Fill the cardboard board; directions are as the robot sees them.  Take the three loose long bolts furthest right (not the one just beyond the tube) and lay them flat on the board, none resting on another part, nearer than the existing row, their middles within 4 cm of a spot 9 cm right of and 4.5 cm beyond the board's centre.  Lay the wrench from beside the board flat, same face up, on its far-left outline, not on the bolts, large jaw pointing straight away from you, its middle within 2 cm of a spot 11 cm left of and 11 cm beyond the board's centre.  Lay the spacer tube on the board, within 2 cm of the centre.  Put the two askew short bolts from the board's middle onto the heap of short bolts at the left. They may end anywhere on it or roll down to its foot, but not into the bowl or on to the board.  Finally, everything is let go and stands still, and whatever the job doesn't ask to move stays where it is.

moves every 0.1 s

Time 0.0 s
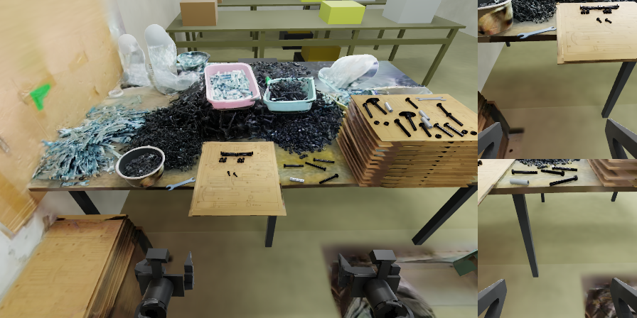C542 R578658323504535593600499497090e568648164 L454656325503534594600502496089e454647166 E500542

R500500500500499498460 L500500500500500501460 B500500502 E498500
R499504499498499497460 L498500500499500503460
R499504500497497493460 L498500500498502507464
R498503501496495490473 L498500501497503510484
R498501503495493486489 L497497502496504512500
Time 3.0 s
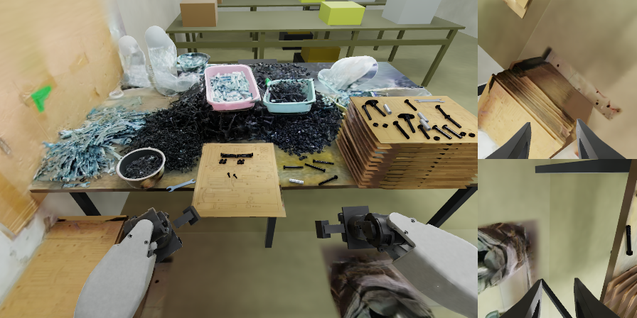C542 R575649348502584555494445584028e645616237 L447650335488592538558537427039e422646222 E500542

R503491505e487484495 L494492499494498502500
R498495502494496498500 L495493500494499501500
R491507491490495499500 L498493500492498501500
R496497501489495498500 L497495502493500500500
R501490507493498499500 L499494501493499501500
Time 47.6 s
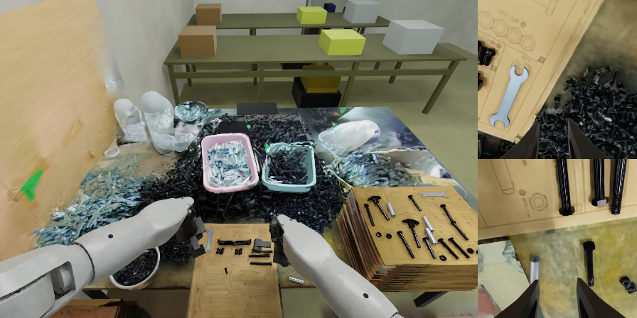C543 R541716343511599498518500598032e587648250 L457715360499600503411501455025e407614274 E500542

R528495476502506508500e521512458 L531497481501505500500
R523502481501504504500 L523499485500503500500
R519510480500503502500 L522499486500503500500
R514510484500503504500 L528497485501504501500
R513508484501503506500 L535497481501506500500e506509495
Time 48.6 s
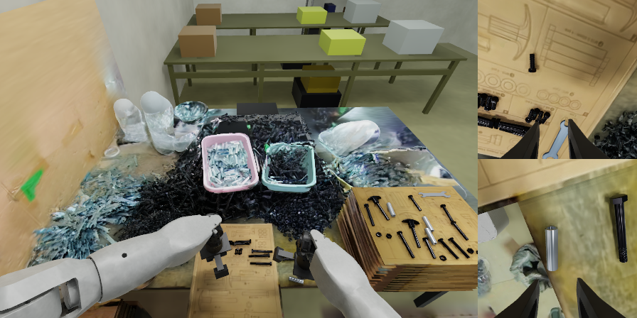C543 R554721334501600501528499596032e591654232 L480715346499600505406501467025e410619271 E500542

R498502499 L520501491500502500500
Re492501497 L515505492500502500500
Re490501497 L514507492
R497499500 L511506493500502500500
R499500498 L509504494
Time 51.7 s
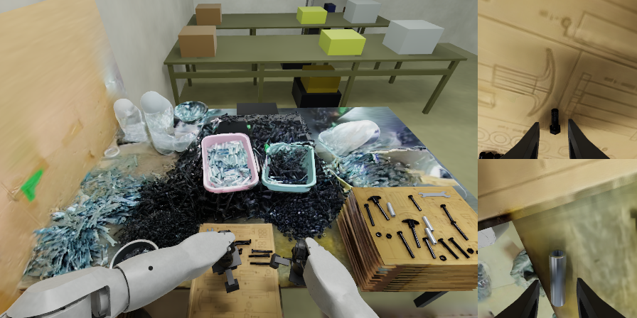C543 R552731332501600500528499596032e581656230 L487732342498600506405500470025e420626271 E500542

R499505500 L500505500
R500502501501500500476 L500503499499500500475
R499500501501500500476 L500501498499500500475
R499499501500500500487 L503500499500500499487
R499499500500500500495 L504500500500500499492
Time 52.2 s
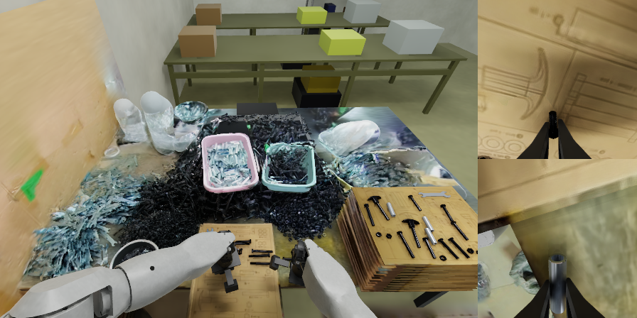C543 R552733332501600501528499596014e580656230 L486733342497600505405499470008e420626271 E500542

R499498501500500500495 L504500499500500498492
R499498500500500500495 L503500499500501499492
R499492501 L503494499
R500487500 L503487499
R501478500 L501477500
R501470502 L498469500
R503473502 L492473502
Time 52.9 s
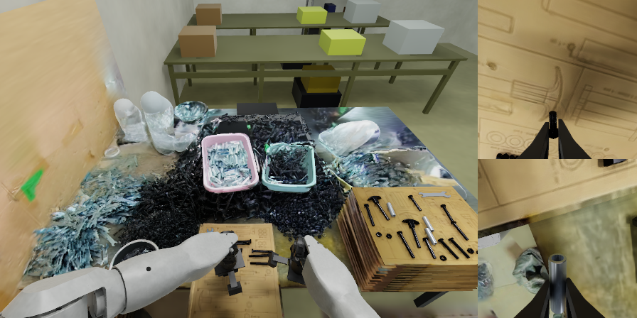C543 R550725332499600500528500596014e581656229 L490727338500600504404501472008e418625271 E500542

R505479502e503499497 L491476506
R503489500e499499497 L493485504
R501496500 L495493501
L496497501
L496497500
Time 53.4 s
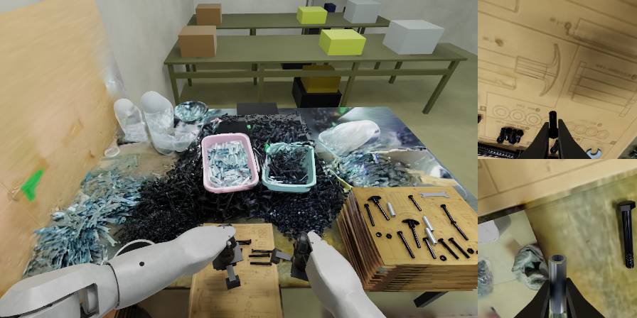C543 R552721332501600500528499596014e583656229 L489722341499600505404501471008e416623271 E500542

R499498499 L496497500
R499498499 L496497500
L497498501
L497498500
L499498500
R500498501
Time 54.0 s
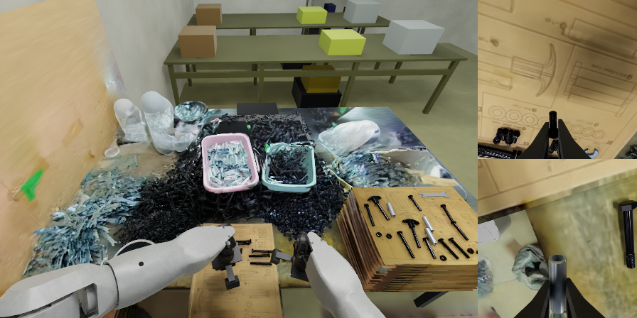C543 R552721332501600500528499596014e583656229 L488722341499600505404500471008e415623271 E500542

hold
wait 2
R494499502500497500490 L494499503500498500493
R487499503500494500490 L488498507
R474498506501489500490 L477498512500496500493
R465497509501486501490 L467498517500494500493
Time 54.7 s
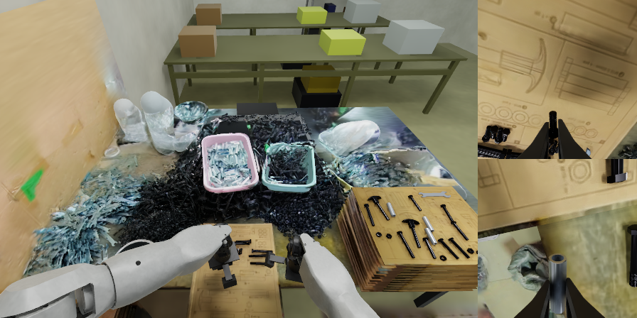C543 R546723332501600500518500598014e581656230 L484722342498600504405500468008e414622271 E500542

R463495512501486501490 L461497521500493500493
R466495512501486500490 L461496522500493500493
R469496512501487500490 L465496520500494500493
R470497511500488500490 L466497519500495500493
R470497510500488500490e491492520 L466497519500495500493
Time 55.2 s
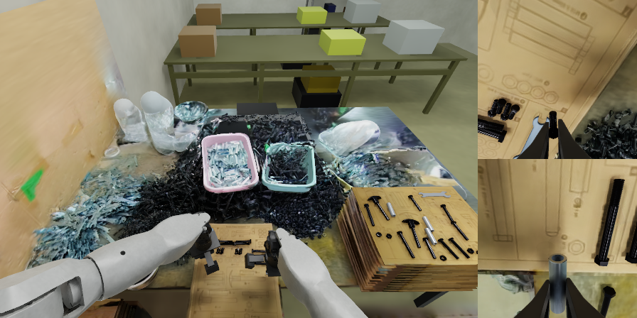C543 R529722336501600500495500600014e574654238 L467722351498600503409500458008e410619271 E500542

R469496510501487500490e491492521 L465497520500494500493
R482496509501492501490 L477497513500496500493
R481496509500492501490 L477496513500496500493
R476498508500490500490 L474497515499495500493
R469498509500487500490 L467497519500494500493
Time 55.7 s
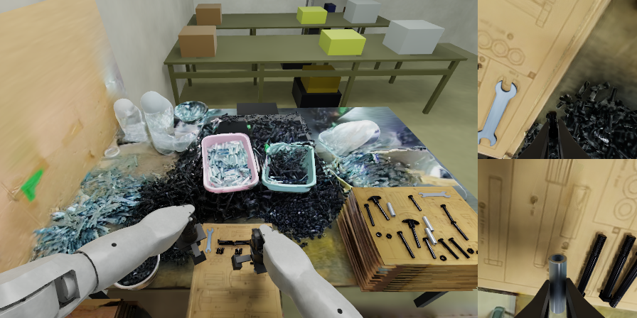C543 R518723339502600500477501597014e570651245 L453721358498600502413499451008e409617272 E500542

R464497510501486501490 L465497522500494500493
R462497511501486501490 L467498521500494499493
R467498511501488501490 L468499518500494500493e507500504
R470506510500488500490e484486522 L475506515500496500493e512504504
R473516508500488500490e483485523 L482515512
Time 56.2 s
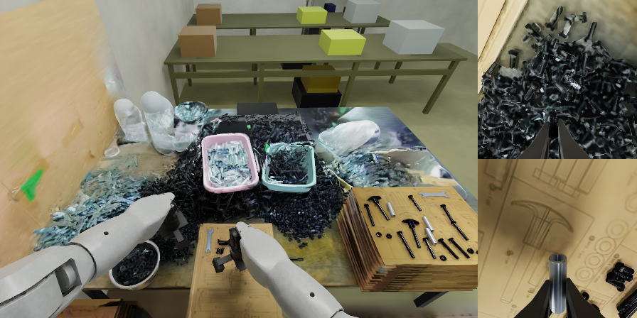C543 R501726342501600501454500589014e561647253 L436720370498600504419501442008e411616274 E500542

R487518506500493500490 L495519505
R496514505 L501518499
R500511501 L503509499499500500519
R500508500 L504502500500500500519
R501504500499500500515 L502499500500500500516
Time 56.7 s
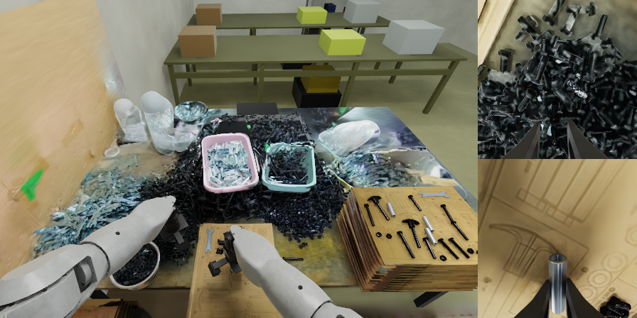C543 R498731344500600501451499587014e556645257 L436726370499600503418501442024e416618276 E500542

R503503501500500499515
R503501501500500500513
R501499501
hold
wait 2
L500494500
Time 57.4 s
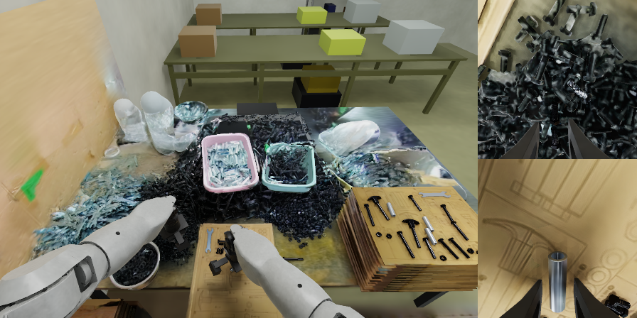C543 R498732344501600501451499587027e556645258 L436726370499600503418500442025e415618276 E500542

L500489500
R501493500e509498504 L500479499500500500519
R500487500e512498505 L498471500500500500520
R505477498501500499518 L494463496501500500512
R511468500501501499518 L491460491
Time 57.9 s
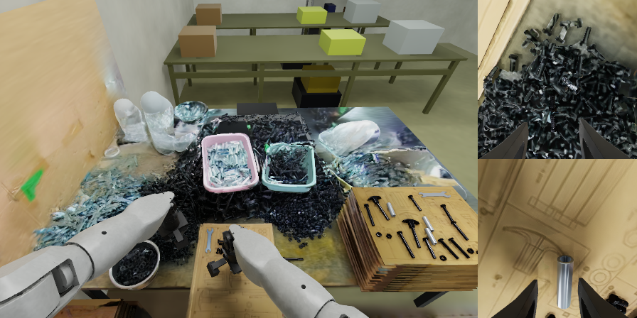C543 R497726342500600500450500586039e561645257 L437716367499600502418500443044e408615273 E500542

R523468489501500499510 L491462489
R534472479 L488468488
R540483472 L492479491
R540493471 L496486495
R536494473 L497490497
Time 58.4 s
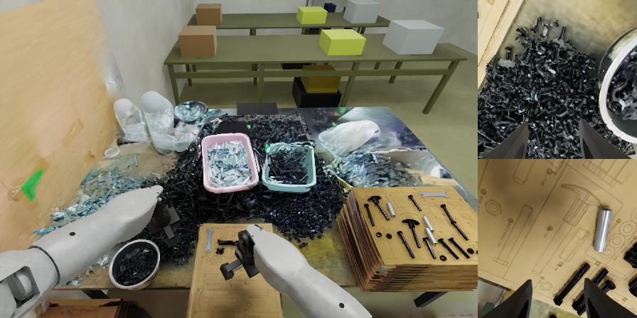C543 R511715334500600501449499586044e579649249 L433705363498600502418500443044e397610268 E500542

R533491476e542500484 L500493498
R529488478e541498487 L501496499
R530491481 L500497500
R521492489 L499498500
R515494489 L499498500
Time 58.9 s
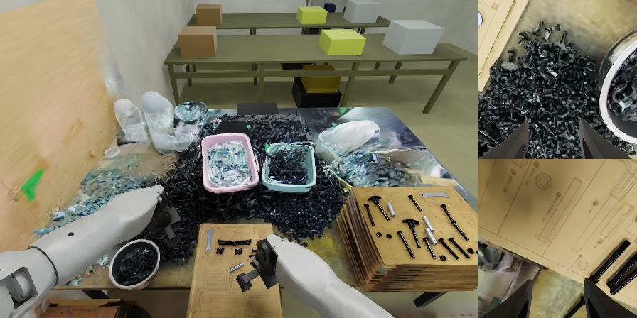C543 R524711326501600502450499586044e594650243 L434704363499600502418500443044e397610267 E500542

R513494489 L499498500
R512496487e521494497 L499498500
R510496490e520493500
R513497494
R508495499
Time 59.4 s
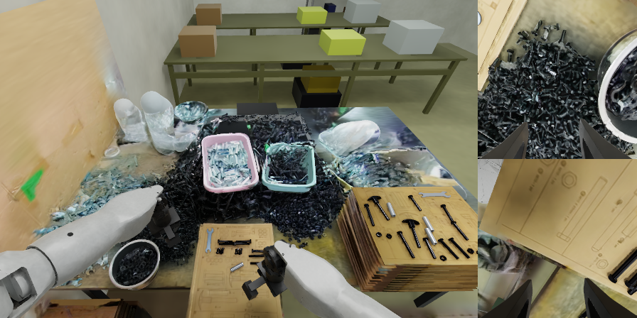C543 R527710320501600500449500586044e601649241 L433704362498600502418500443044e396610267 E500542

R506496498
R505496496
R506496495e515492503
R508496495e517491505
R508497498
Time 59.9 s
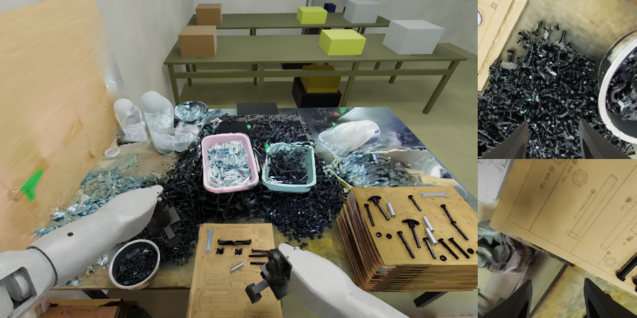C543 R530710317501600500449501586044e605647241 L433704362499600502418500443044e396610267 E500542

R504496502
R500496502
R499497501
R499498500
R499498500
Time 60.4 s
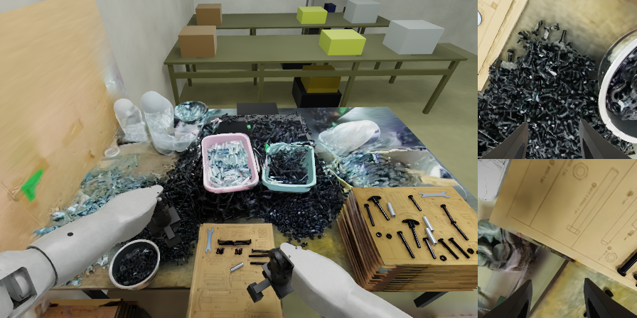C543 R531709318501600500450500586044e606647241 L433704362499600502418500443044e396610267 E500542

R500498500
R500498500
hold
hold
hold
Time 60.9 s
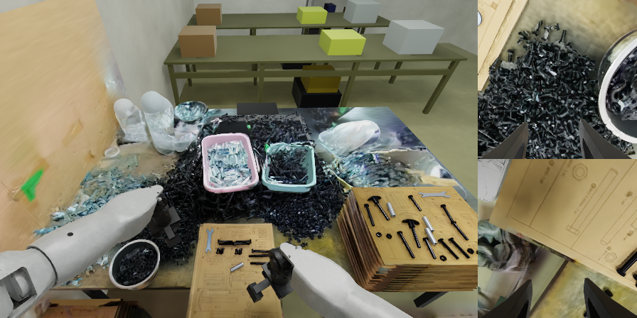C543 R530709318501600500450500587044e606647241 L433704362499600502418500443044e396610267 E500542

hold
hold
hold
hold
hold
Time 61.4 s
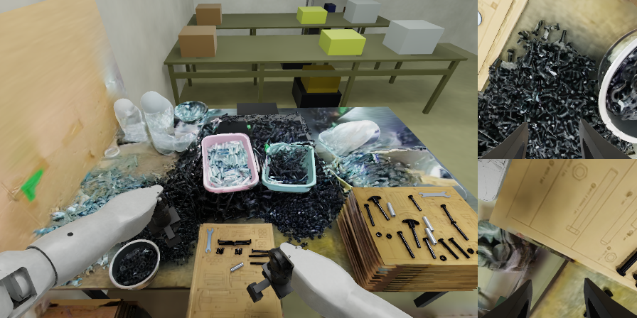C543 R530709318501600500450500587044e606647241 L433704362499600502418500443044e396610267 E500542

done
